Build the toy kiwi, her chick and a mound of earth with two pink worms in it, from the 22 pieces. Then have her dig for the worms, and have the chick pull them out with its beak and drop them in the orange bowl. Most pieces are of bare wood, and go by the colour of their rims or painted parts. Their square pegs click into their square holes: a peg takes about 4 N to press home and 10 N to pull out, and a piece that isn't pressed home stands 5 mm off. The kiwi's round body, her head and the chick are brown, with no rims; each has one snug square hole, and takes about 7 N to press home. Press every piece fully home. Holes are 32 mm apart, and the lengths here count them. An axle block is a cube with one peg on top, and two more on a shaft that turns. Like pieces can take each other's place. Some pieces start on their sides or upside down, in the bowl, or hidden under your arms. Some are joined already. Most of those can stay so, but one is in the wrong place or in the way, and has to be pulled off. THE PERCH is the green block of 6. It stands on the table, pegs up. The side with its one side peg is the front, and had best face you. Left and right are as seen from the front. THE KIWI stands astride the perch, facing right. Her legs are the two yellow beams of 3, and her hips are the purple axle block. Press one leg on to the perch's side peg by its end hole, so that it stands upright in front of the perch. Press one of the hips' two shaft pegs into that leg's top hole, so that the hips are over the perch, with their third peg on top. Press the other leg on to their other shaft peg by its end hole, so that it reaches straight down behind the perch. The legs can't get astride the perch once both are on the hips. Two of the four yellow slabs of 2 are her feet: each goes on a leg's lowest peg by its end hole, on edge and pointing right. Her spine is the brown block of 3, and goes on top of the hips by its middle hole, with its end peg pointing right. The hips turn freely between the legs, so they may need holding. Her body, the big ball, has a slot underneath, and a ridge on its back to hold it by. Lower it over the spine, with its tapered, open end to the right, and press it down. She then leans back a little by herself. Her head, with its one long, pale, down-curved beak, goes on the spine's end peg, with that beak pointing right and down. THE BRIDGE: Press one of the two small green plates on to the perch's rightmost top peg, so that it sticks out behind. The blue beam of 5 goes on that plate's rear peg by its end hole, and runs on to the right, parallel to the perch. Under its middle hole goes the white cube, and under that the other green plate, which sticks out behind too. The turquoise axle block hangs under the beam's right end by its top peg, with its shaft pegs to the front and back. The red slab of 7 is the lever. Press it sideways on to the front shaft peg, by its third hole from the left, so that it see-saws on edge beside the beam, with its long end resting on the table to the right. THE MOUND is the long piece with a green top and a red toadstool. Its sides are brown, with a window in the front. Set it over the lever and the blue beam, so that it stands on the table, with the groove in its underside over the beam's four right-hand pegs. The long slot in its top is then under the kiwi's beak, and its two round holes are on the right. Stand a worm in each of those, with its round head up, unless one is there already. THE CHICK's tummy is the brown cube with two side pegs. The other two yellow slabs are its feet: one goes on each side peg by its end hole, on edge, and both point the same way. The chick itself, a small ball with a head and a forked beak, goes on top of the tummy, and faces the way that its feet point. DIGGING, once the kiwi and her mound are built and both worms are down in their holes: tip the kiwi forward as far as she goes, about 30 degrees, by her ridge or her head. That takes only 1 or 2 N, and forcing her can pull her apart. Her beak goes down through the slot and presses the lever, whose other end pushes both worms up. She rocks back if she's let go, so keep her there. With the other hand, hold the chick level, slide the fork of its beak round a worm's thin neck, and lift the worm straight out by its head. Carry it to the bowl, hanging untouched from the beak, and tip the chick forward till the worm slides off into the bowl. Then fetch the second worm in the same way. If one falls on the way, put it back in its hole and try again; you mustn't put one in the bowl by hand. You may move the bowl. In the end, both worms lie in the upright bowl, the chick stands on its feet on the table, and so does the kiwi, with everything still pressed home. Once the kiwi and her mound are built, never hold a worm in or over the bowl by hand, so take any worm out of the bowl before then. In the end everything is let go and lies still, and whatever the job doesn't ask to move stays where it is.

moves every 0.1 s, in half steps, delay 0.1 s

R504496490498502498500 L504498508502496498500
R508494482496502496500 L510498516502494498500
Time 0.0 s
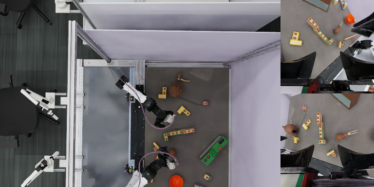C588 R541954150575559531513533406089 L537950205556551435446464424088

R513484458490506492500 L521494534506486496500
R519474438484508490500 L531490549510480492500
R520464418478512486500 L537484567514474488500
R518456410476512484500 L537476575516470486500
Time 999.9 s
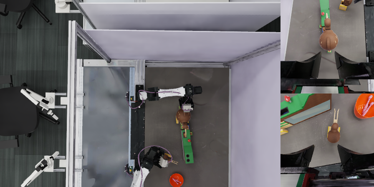C588 R530978139573568490478509403088 L574953233505556417400504497047

R499480552510442518500 L496484504500494506500
R507472560516440510500 L498484504500494506500
R515462562518440500500 L498484504500494506500
R521452564522440494500 L498484504500494506500
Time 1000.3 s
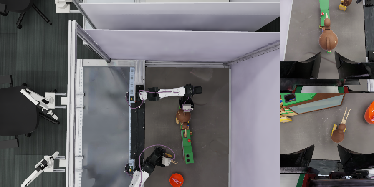C588 R530976143565575508499511401088 L574953233504556417400503497047

R523446562520440486500 L498484504500494506500
R527440561520440480500 L498484504500494506500
R527434559519442474500 L498484504500494506500
R529432555519442470500 L498484504500496506500
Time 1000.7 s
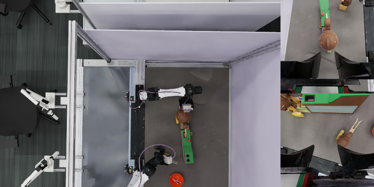C588 R533971149563572529523518404088 L574953233505556417400504497047

R529436551517446466500 L496490504500496506500
R529442547517446462500 L496496502500498506500
R521458542513458470500 L494502502500498506500
R519470536511460468500 L496502500
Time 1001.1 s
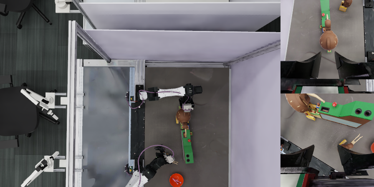C588 R537963153564561547545519413088 L574951234505556417400503496047

R517484532507462468500
R512492524506468474500
R512486524507470470500
R514480526509468466500
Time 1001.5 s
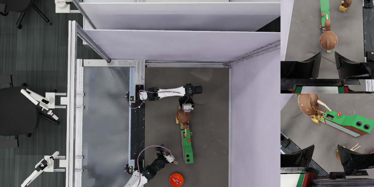C588 R539961155564553556558514420088 L574951234505556417400502495047

R512484522507470468500
R512482520507472468500
R512478522507472466500
R508480520507474468500
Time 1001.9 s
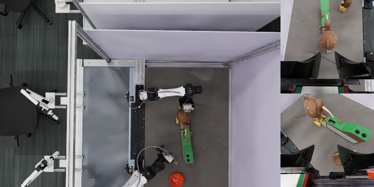C588 R541960156564544563568508427088 L574951234505556417400501495047

R506482518505478472500
R504484516506482480500
R502488514506486486500
R502494512504490490500
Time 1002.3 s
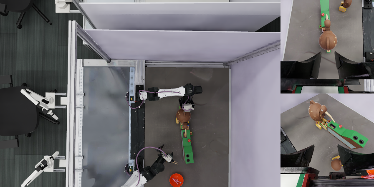C588 R542958157563537569574501432088 L574951234505556417400501495047

R500498510504492494500
R498500510504492494500
R498502510504492496500
R498502510504494496500
